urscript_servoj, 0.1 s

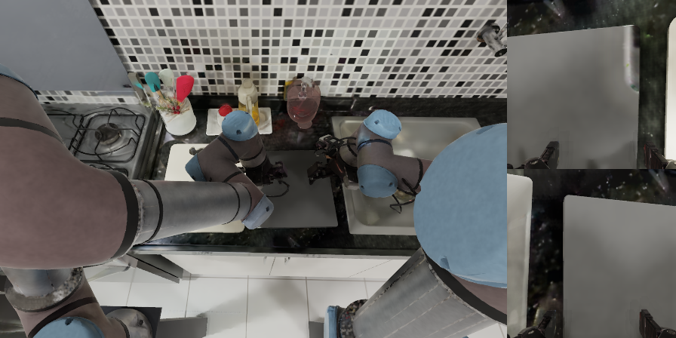R joints 80 -74 130 -142 -76 -11, 451 -208 38, -1 24 -97, -3 97 24, 87. L joints 43 -64 118 -155 -99 -49, 446 -22 41, 1 -24 -97, -3 97 -24, 88. Camera 72 1 806, 49 2 -87, 2 -100 -1
servoj([1.4040, -1.2880, 2.2618, -2.4844, -1.3284, -0.1941]) # right
rq_move(1) # right
servoj([0.7419, -1.1118, 2.0659, -2.6979, -1.7299, -0.8616]) # left
rq_move(0) # left

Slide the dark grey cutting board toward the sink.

servoj([1.4052, -1.2761, 2.2617, -2.4962, -1.3289, -0.1932]) # right
rq_move(0) # right
servoj([0.7449, -1.1026, 2.0676, -2.7084, -1.7307, -0.8596]) # left
